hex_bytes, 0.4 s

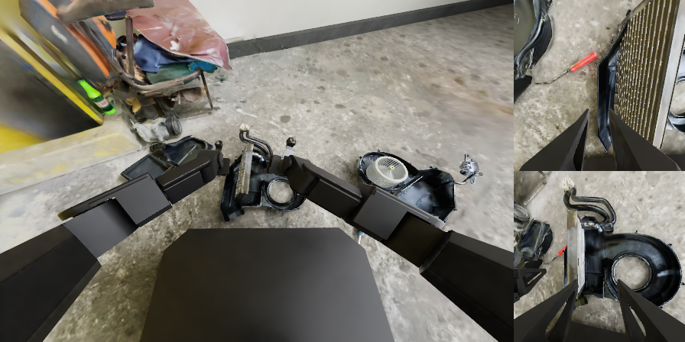R 75 524 319, -26 83 49, 93 35 -9, 57. L -158 592 338, 0 97 24, 100 1 -4, 29. Base. Camera 751, 0 87 50, 100 0 0

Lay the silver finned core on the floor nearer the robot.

77C63194F82F7E97E56CB800800800800800800B4E800800800
